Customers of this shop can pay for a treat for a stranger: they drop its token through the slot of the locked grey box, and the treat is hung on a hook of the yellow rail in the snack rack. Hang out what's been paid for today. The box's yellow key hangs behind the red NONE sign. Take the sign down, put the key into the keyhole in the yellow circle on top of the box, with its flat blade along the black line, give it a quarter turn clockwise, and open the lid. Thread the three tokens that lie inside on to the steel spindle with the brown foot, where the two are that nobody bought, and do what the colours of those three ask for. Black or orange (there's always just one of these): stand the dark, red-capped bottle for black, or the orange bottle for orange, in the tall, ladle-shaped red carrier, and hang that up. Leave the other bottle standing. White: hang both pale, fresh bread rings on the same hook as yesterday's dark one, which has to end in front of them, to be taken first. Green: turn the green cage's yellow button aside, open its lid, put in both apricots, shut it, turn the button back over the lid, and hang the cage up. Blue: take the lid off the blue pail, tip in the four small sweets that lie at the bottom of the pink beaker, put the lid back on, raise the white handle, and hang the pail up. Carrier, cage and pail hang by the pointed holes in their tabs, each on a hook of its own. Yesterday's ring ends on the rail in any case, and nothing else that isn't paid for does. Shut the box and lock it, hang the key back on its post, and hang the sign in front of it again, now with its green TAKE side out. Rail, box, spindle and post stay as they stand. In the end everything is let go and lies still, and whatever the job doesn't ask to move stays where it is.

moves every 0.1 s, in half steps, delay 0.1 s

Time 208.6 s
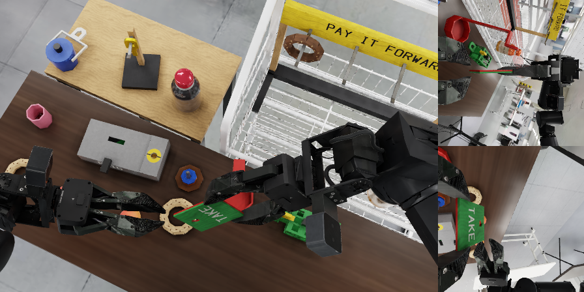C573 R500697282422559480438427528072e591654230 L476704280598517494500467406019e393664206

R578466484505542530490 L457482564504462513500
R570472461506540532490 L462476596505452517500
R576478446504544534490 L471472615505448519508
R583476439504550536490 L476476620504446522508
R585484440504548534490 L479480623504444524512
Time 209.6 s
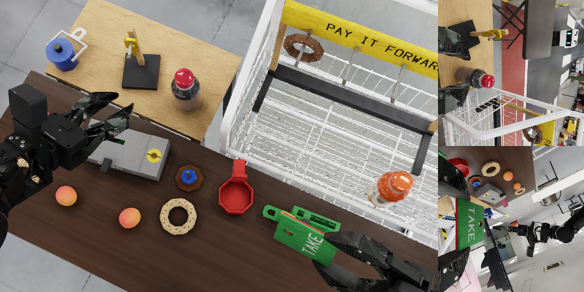C573 R538685267414512549510409540072e622652166 L457701339545549575588490453038e405676212

L497534610502446512500
L505538601502452510500
L510536579501462506500
L515530562501472504500
L510516533500486502500
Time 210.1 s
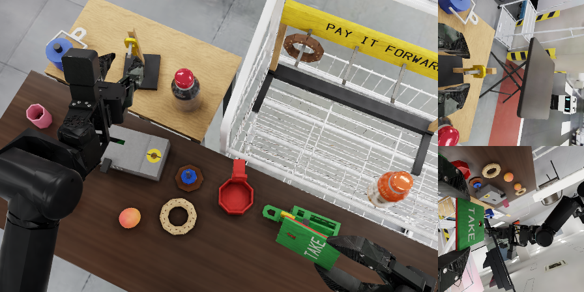C573 R538685267414512549510409540072e622651164 L455711363506550586600500493041e425688227

L510504508
hold
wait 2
L499514518
L500526536
L502522536
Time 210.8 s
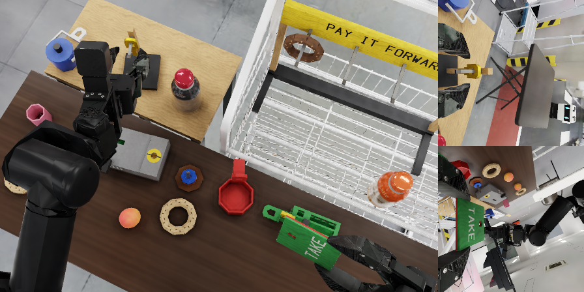C573 R538685267414512549510409540072e622651164 L456714367505550587600500494041e429689231

L504514526
L503508518
L502508512
L499502506500498500471e487494506
L500500502500498500471e487496504
